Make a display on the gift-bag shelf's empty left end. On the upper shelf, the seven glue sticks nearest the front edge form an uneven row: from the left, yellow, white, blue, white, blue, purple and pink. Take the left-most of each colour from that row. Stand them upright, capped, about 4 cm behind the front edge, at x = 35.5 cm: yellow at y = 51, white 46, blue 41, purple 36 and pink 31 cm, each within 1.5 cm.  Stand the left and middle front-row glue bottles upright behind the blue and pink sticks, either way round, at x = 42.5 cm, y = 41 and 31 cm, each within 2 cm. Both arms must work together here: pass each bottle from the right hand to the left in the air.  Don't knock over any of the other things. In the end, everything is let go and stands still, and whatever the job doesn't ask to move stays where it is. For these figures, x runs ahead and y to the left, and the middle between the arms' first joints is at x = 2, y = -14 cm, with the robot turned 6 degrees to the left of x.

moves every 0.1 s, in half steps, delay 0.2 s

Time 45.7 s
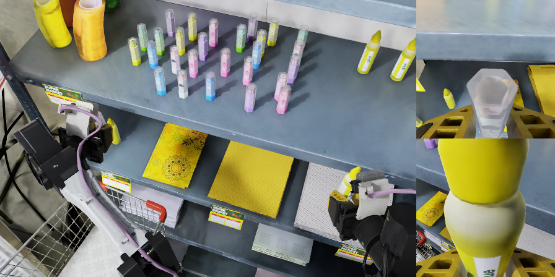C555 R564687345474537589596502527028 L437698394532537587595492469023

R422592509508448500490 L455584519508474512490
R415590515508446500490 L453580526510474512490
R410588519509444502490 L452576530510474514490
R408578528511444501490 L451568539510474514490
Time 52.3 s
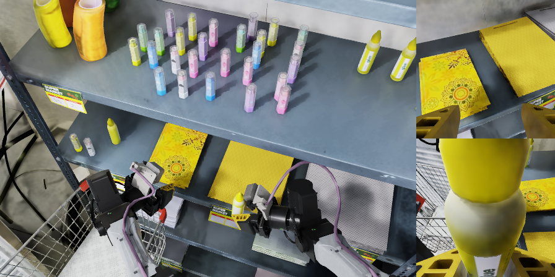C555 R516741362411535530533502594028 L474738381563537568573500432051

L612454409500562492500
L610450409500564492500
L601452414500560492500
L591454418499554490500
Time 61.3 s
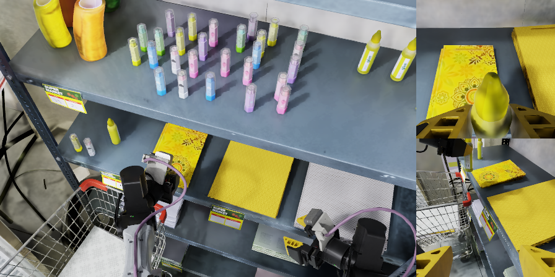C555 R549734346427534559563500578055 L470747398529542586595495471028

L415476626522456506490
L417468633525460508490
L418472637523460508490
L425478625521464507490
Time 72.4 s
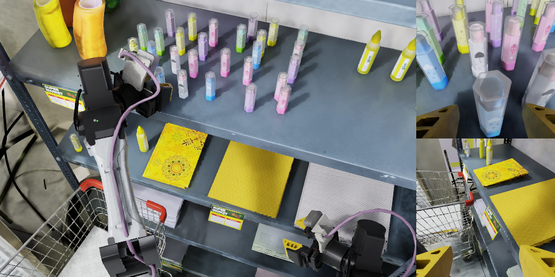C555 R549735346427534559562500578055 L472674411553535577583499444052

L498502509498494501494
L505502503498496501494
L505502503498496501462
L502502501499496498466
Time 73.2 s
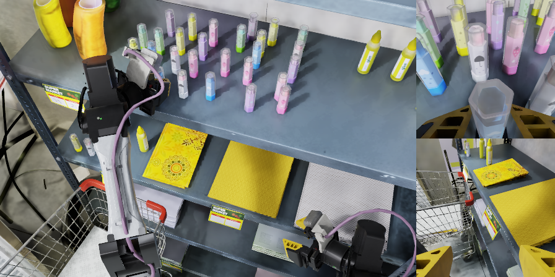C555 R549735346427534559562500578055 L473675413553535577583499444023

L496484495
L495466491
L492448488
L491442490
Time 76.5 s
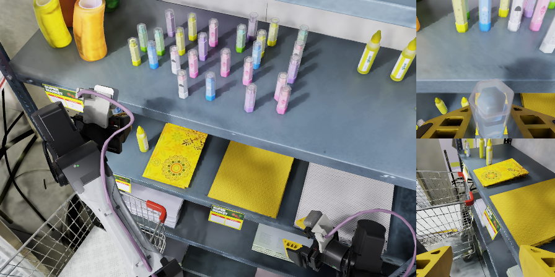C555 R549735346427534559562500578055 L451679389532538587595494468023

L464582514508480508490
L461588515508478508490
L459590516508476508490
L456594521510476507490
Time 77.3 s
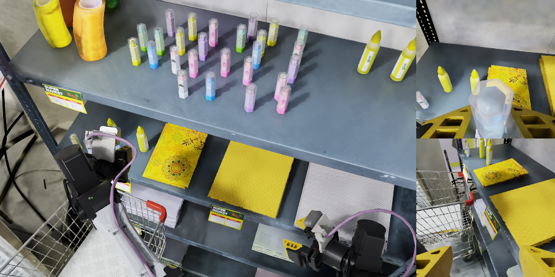C555 R549735346427534559562500578055 L444715391519540590598493482023

L446572550511476509490
L447568556510476507490
L448564558510476507490
L445558565513474509490
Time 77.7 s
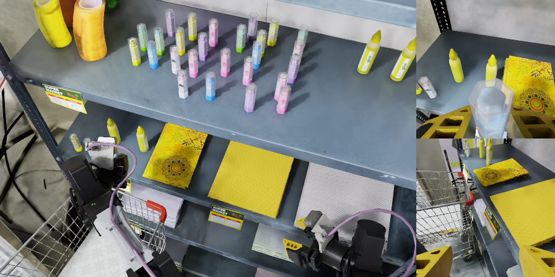C555 R549735346427534559562500578055 L437733397509540591600494492023

L443556570513474509490
L440556577513472509490
L438552582513472509490
L437548586513472509490
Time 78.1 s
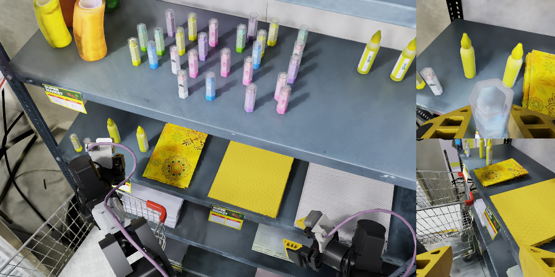C555 R549735346427534559562500578055 L431746406502541591600495500023

L432538592515472510490
L433518589520472511490
L441510579520474511490
L455510556517478510490
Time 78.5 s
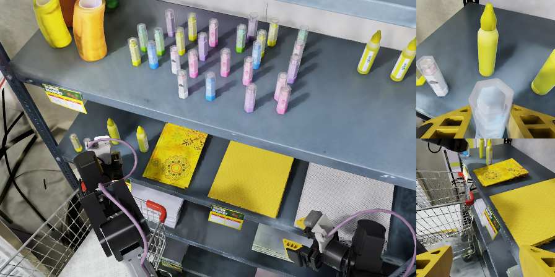C555 R549735346427534559562500578055 L422762420492543590599496511023

L466516541515482508490
L478526525512486505490
L486534516509490504490
L491526511509492504490
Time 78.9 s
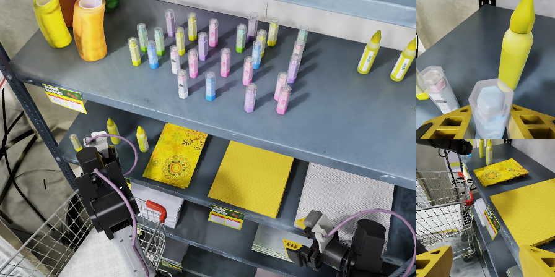C555 R549735346427534559562500578055 L417769426485540590598498518023

L492516508509494504490
L495504505509494504490
L497504503506494500490
L498504501504494501490
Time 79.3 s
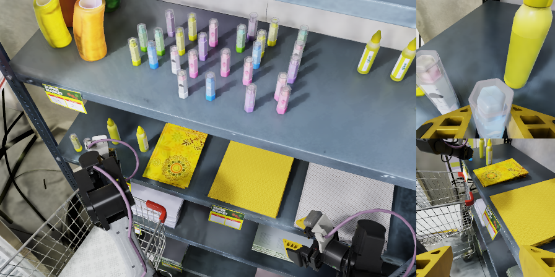C555 R549735346427534559562500578055 L416772427483538591598499518023

L498504501
L500504500
L499504498
L499504498
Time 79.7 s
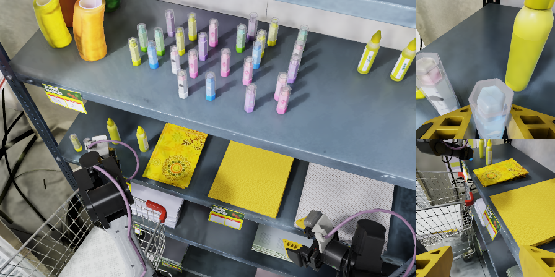C555 R549735346427534559562500578055 L416772428482536592598500519023

L501504498
L501506496
L503506497
L501504498
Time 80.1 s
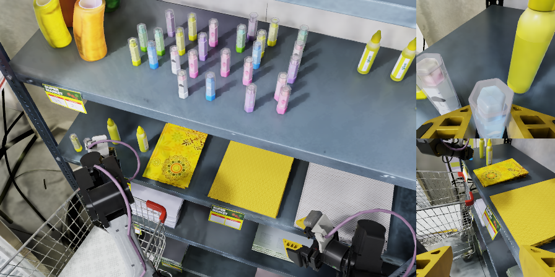C555 R549735346427534559562500578055 L416772428480535592598500521023

L501504498
L501504498
L501504498
L501504498
L501504498
L501504498
L501504498
L501504498
L501504498
L501504498
L501504498
L501504498
L502504499
L502504499
L502504499498502499522
L501504498498502499522
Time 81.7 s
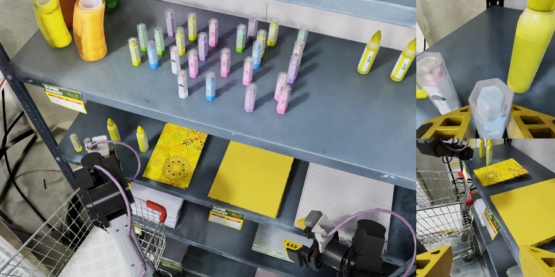C555 R549735346427534559562500578055 L416772428480535592598500521023

L502502499498500499516
L499492504
L496486507
L493484506505500503500
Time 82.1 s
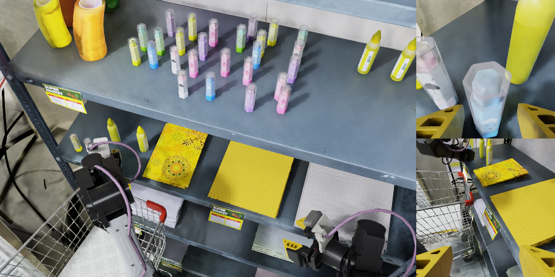C555 R549735346427534559562500578055 L417775427482539590598498521044

L497478490505500503500
L501470475505500503500
L511458451
L513442434507500504500
L515432436508502506500
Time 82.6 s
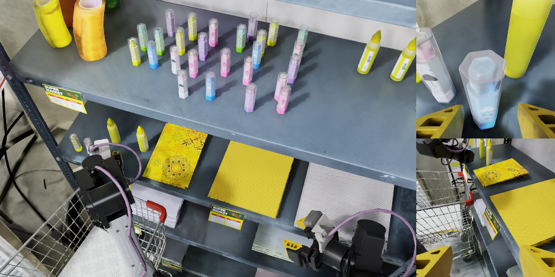C555 R549735346427534559562500578055 L418775423482540590598497520044

L523436440507506504500
L536440449503510503500
L547446452501512502500
L557444451501516502500
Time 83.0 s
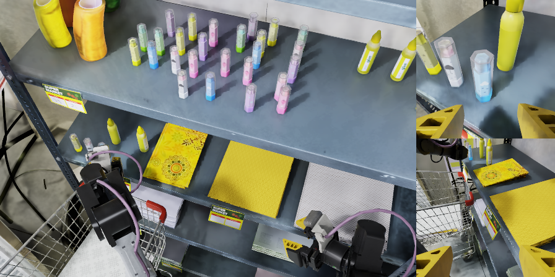C555 R549735346427534559562500578055 L421766414482536591598498520044

L567444448498518501500
L572448447496518499500
L574450446495520497500
L577460447493520498500
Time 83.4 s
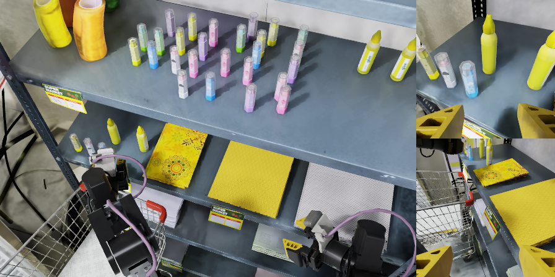C555 R549735346427534559562500578055 L430753405488533594599500513044

L576468444489520497500
L578472445486520496500
L576470446486520496500
L577466447486520494500
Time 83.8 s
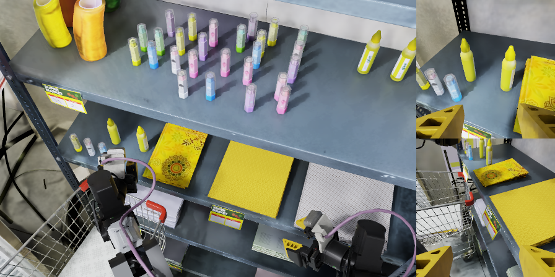C555 R549735346427534559562500578055 L441741398496530595600501504044

L576456452488520495500
L579436455491520496500
L583426454493520498500
L587414453491522498500
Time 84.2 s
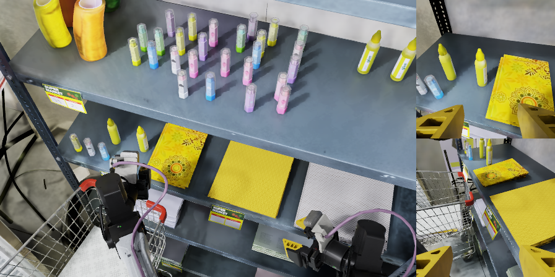C555 R549735346427534559562500578055 L453732391506533594600500493044

L586410451489520497500
L585404454489518497500
L585402456489516497500
L580406459489514497500
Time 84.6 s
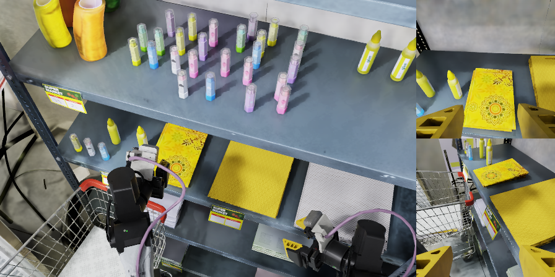C555 R549735346427534559562500578055 L469714385522531593597502477044

L572406461489512499500
L564412468489508499500
L560414471490506501500
L557414472490506501500
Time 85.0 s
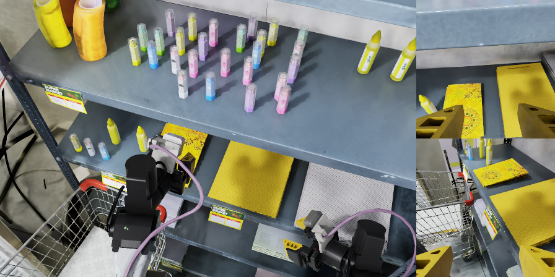C555 R549735346427534559562500578055 L484697379535531588593501462044

L553412473492504500500
L546420479494502502500
L541430482494500502500
L537446500494496502500
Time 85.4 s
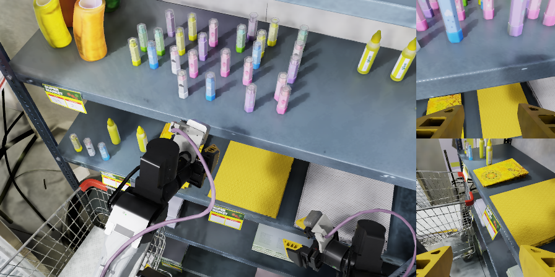C555 R549735346427534559562500578055 L499681374546533582587500451044

L540456516494494502500
L542476540496490501500
L545486556498486501500
L536494556500486500500
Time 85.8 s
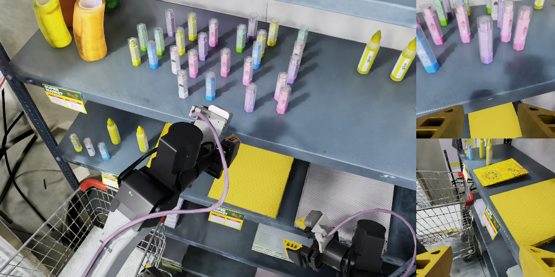C555 R549735346427534559562500578055 L509671374550535579585500447044

L531484552503488497500
L512466530510490491500
L502458514511492489500
L495462504511494489500
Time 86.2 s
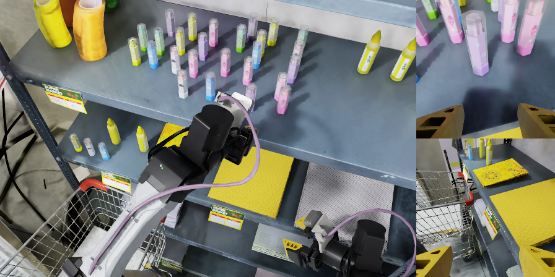C555 R549735346427534559562500578055 L517676384545542579587502450044

L494466502510494491500
L494468502508494492500
L494470502508494492500
L494472502509496493500
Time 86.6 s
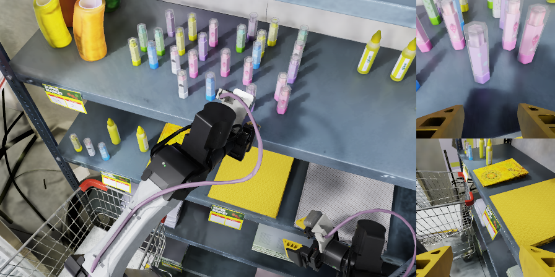C555 R549735346427534559562500578055 L517674384545540580587501451044

L496482501505498496500
L498490499
L497494497
hold
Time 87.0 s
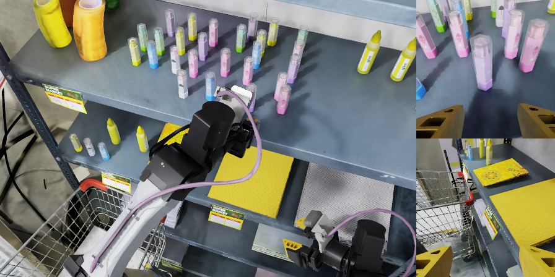C555 R549735346427534559562500578055 L517671385544536582588500453044

hold
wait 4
L499506513500500500508
L501510527500500500508
L509514541
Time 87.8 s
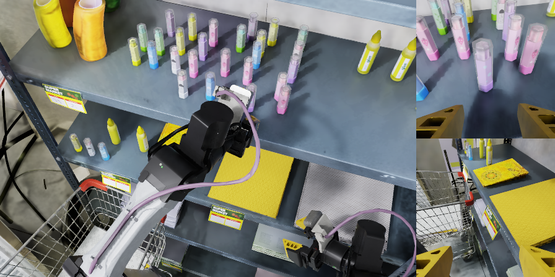C555 R549735346427534559562500578055 L516670384544536582588500453046

L521520554
L533526557497504503500
L536528556497504505500
L532518549
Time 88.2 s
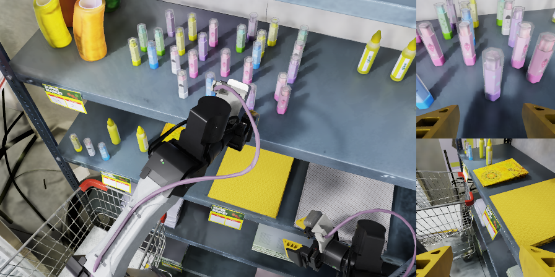C555 R549735346427534559562500578055 L517671390543535583589499454052

L527508544
L524500543
L523500544
L517500533
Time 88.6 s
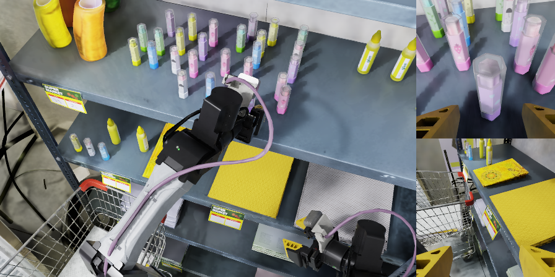C555 R549735346427534559562500578055 L521674396543537582589500454052

L510502522
L506500513
L503498512
L503500512500502500495
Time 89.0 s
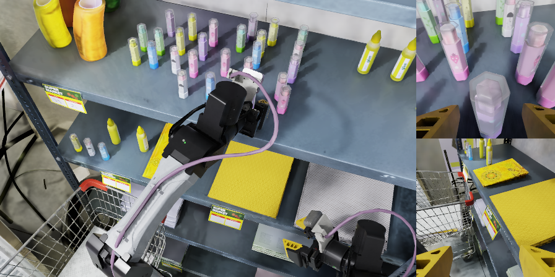C555 R549735346427534559562500578055 L523674399543536582589500454052

L503500512500502500495
L505504509
L506506507
L503504503
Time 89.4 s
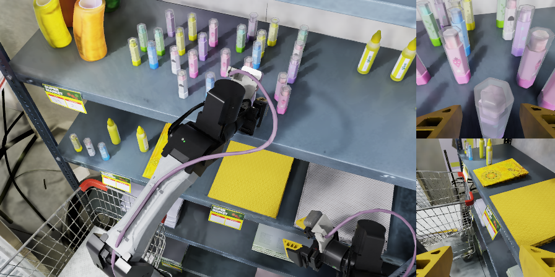C555 R549735346427534559562500578055 L523674400544536582588500453048

hold
L500500500500500500465
L500500500500500500465
L500500500500500500482
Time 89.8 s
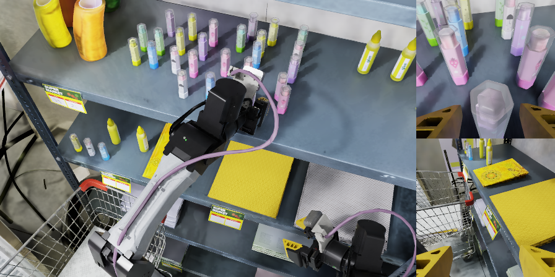C555 R549735346427534559562500578055 L523674401544536582588500453031

L500500500500500500491
L500500500500500500491
L500500500500500500491
L497482497
L496466493
L493452490
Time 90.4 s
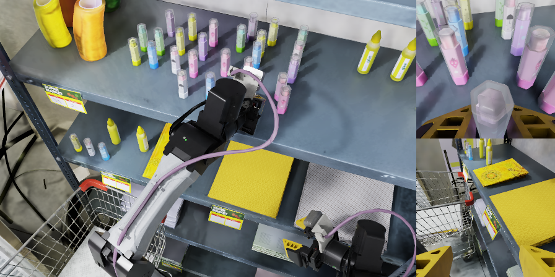C555 R549735346427534559562500578055 L524674401544536582588500452023

L489456484
L492484486493500506490
L495512489490500507490
L496530495488500510490
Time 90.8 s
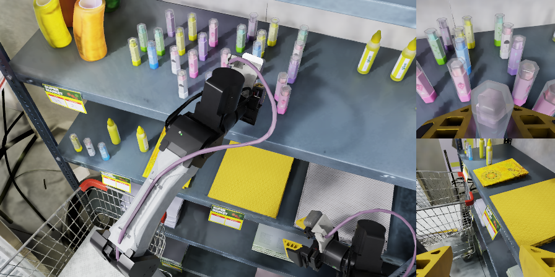C555 R549735346427534559562500578055 L523661400546530584588499452023

L499530496490500507490
L499522496493500506490
L499516496495500504490
L499514496
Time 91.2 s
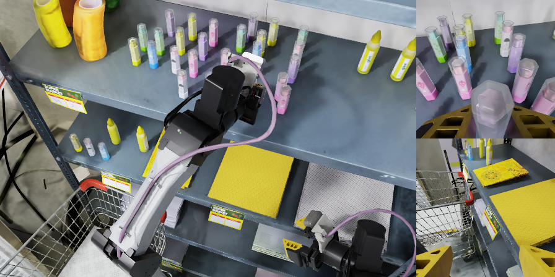C555 R549735346427534559562500578055 L523664399545534583588499452023

L499510496
L499508498
L499506498
L500504500
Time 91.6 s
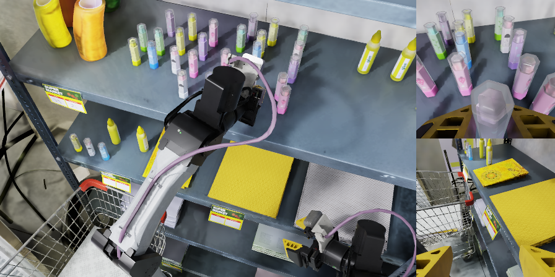C555 R549735346427534559562500578055 L522665399544536582588500452023

hold
hold
hold
hold
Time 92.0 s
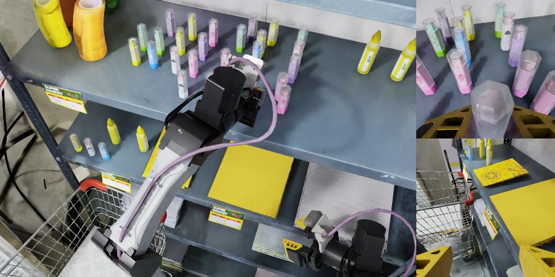C555 R549735346427534559562500578055 L522665399544536582588500452023

hold
L499496498
L499496498
hold
L499496498
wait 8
L492498486
L484496471
L469494455500496500490
L459492443
L447498442498490501490
L439506446497484503490
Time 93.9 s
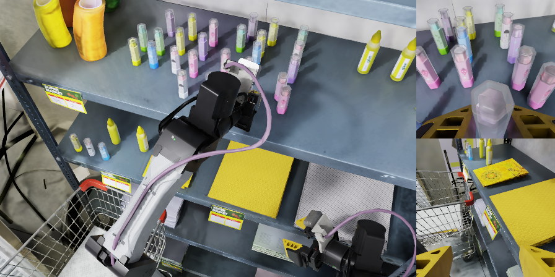C555 R549735346427534559562500578055 L520664394545535582588500452023

L428512443495480504490
L421518439493476504490
L414530445493474504490
L412540452493472504490
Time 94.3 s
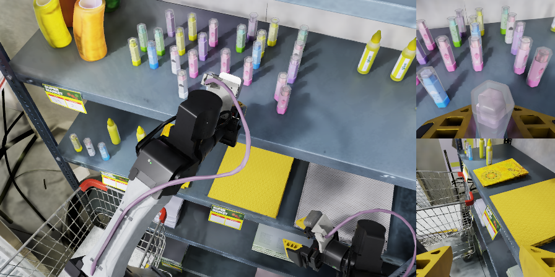C555 R549735346427534559562500578055 L508662382540533586591499458023

L420564474493474506490
L429580493493476506490
L443594512493480504490
L455588523498482501490
